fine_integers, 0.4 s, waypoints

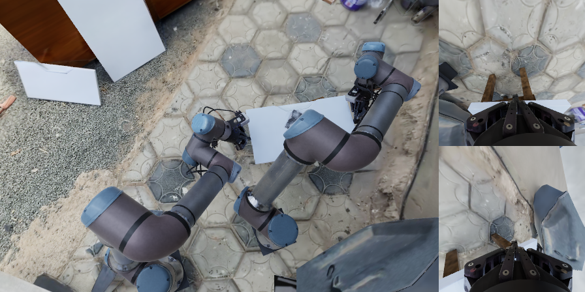R 301 -747 288, -61 17 -77, -75 18 64, 1. L 402 -278 255, -11 -61 -78, 96 -26 6, 0. Camera 64 -19 1343, 30 -11 -95, -35 -94 0
30122,-74737,28832,16147,-20749,-7617,56,40161,-27755,25461,20836,15670,-6723,5

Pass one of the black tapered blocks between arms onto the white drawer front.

30446,-71205,32463,17583,-20469,-7916,4000,38999,-16791,26414,20834,16679,-6676,4000
